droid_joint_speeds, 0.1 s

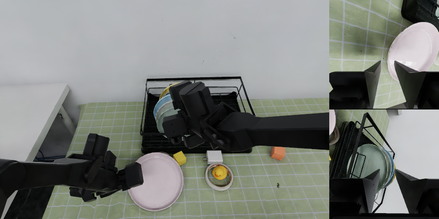R joints 41 111 66 12 17 -81, 433 8 206, 80 30 -52, 47 21 85, 35. L joints -11 100 35 -9 16 -21, 272 196 43, 21 -31 -93, 9 -94 34, 30. Camera 27 56 663, 67 -1 -74, -6 -100 -4

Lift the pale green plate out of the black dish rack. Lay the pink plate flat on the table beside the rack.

[-0.05, 0.25, 0.18, 0.11, -0.03, -0.05, 0.59, -0.04, 0.18, 0.06, 0.14, -0.02, -0.04, 0.64]
